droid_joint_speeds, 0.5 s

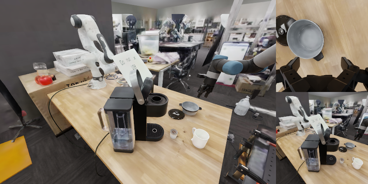R joints -220 -63 110 -131 -78 -30, 523 -202 133, 5 23 -97, -18 -95 -23, 85. Camera 266 594 594, 69 -52 -50, -61 -79 -3

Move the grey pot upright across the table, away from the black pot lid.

[0.00, 0.00, 0.00, 0.01, 0.00, 0.00, 0.00]
